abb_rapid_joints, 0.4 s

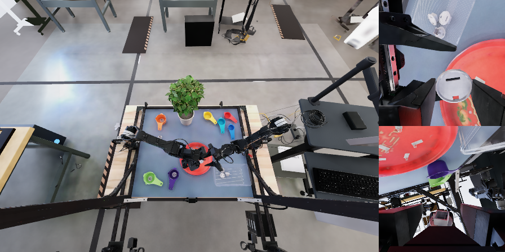R joints 20 84 28 34 0 19, -140 -84 140, -32 87 -38, -93 -21 30, 51. L joints -17 115 92 -27 -5 56, -137 -54 161, -10 -66 -75, -36 72 -59, 32. Camera -301 19 1035, 43 0 -90, 0 -100 0
T_ROB_R: MoveAbsJ [20.4,83.5,27.6,33.9,0.4,19.0], vmax, fine, tool0;
T_ROB_R: g_MoveTo 51.3;
T_ROB_L: MoveAbsJ [-17.2,114.5,91.5,-27.0,-5.4,56.0], vmax, fine, tool0;
T_ROB_L: g_MoveTo 32.1;

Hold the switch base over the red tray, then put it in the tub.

T_ROB_R: g_MoveTo 51.9;
T_ROB_L: MoveAbsJ [-17.1,116.9,92.9,-25.2,-5.7,56.4], vmax, fine, tool0;
T_ROB_L: g_MoveTo 0.0;
